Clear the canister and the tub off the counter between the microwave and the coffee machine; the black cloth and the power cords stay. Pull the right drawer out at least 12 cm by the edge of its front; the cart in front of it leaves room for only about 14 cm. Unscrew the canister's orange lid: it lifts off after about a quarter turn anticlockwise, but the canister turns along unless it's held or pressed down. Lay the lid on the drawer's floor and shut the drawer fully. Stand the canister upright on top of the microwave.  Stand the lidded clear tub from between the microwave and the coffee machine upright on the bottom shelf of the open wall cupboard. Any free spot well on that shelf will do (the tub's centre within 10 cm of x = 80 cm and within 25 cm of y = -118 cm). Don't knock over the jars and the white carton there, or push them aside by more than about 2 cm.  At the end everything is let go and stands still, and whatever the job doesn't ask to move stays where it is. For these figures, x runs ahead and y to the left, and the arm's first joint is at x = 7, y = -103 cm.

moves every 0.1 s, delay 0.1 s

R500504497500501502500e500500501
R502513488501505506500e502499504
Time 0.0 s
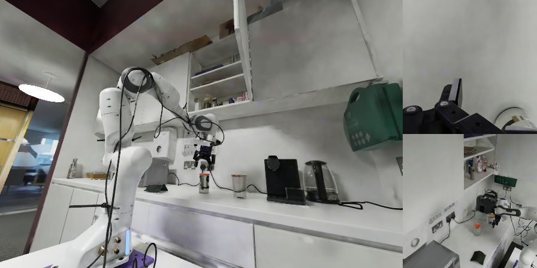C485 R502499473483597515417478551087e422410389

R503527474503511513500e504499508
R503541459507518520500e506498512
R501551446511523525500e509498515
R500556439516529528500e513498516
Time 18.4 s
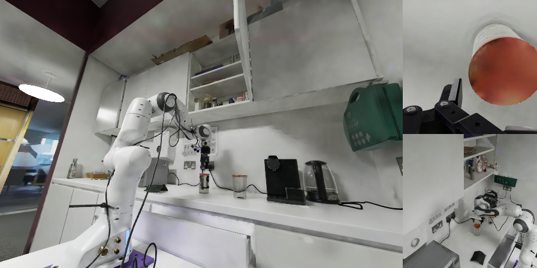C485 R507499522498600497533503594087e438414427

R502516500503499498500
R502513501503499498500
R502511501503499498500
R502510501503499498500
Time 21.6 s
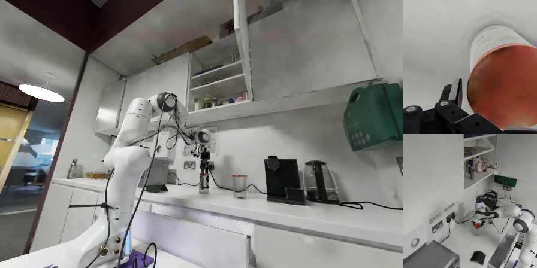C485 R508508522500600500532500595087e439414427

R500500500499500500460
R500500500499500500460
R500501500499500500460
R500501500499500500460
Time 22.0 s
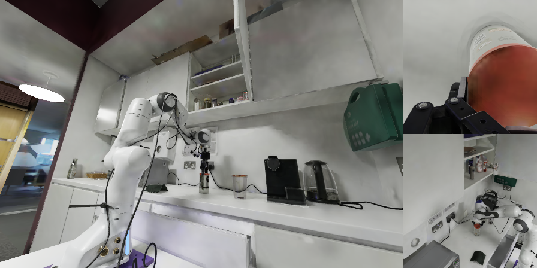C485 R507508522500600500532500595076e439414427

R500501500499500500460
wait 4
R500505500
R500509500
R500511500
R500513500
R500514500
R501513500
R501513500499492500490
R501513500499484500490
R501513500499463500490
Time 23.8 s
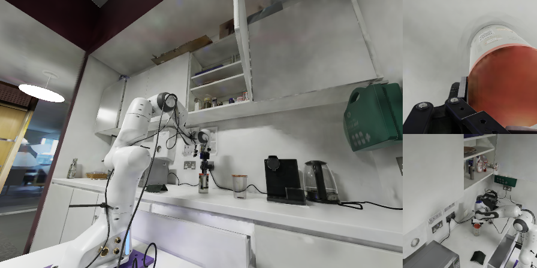C485 R507508522500600501467499594076e439414427

R504514497499427500490
R504514497499427500490
R504514497499427500490
R505514497499426500490
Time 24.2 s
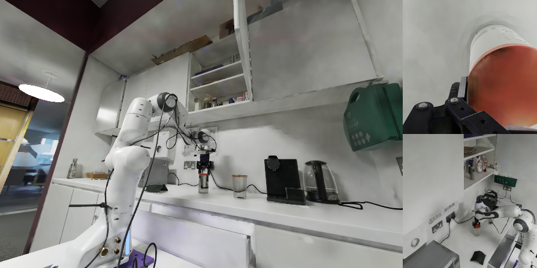C485 R506508523500600501411499546076e439414426

R505514496498426500490
R505514496498448500490
R506514496498470500490
R506509496498486500490
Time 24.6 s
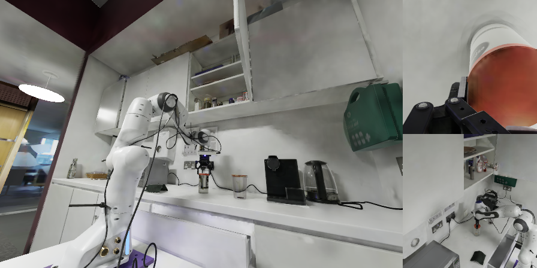C485 R506508523500600502401500489076e439414426

R506503496498494500490
R506499496498497500490
R506495496
R506491497
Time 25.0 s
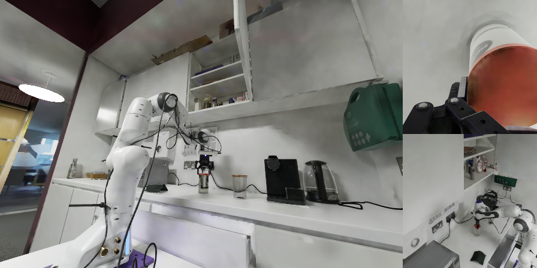C485 R506508522499600501401499484076e439414426

R507487498
R507479500
R507473500
R506467500
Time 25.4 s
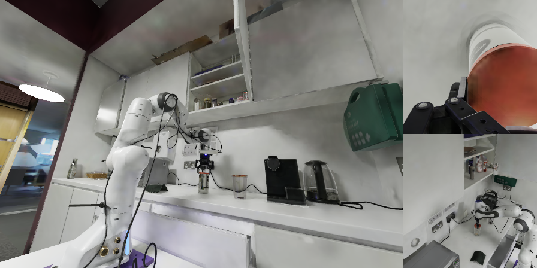C485 R506505522498600500401498484076e439414426

R506464499
R505472499
R505481498
R505489498
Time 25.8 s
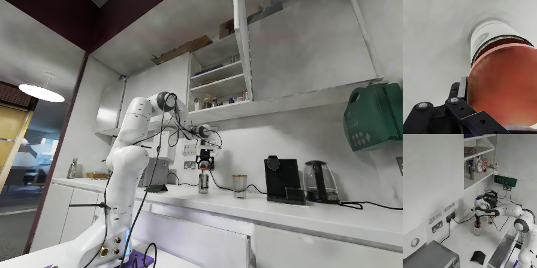C485 R507497522499600500401499484076e439414425

R505494498
R505495499
R505495499
R504495499
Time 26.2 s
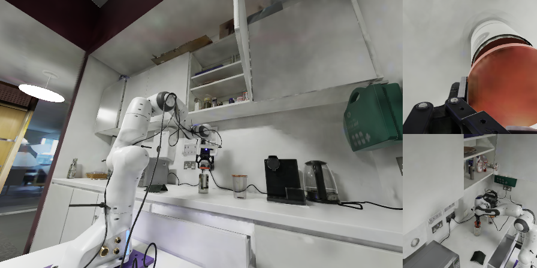C485 R507497522499600500401499484076e438414425

R503496499
R502498499
hold
hold
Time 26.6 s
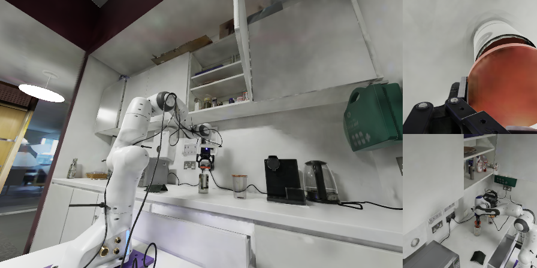C485 R508496522499600500401499484076e439414425

hold
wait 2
R500500488500503500490
R501500476500506500490
R502500461500509500490
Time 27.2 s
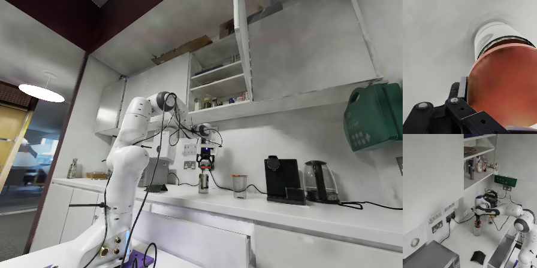C485 R508496520500600500401499484076e438413424

R501501451500512500490
R498501447500513500490
R496501446501514499490
R495502447502515499490
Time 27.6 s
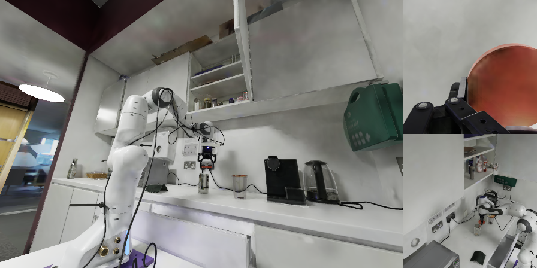C485 R511495506499600498400499493076e434411418

R495503447502515499490
R496503463503512499490
R497504464503512499490
R498504463503513499490
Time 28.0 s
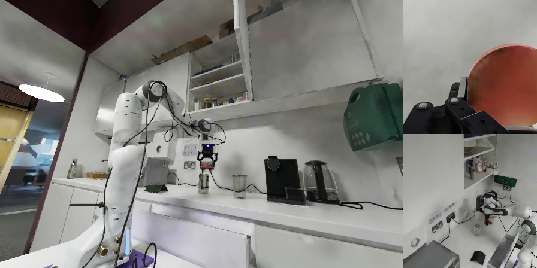C485 R510495492499600497400499503076e428410410

R499505458503514498490
R499504468503511498490
R500503466504511498490
R500503464503512497490
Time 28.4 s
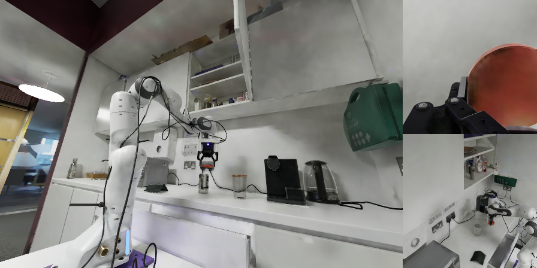C485 R511495481498600497401498513076e423409405

R502504458503514497490
R502504468503512497490
R501504466503512497490
R502504464503512497490
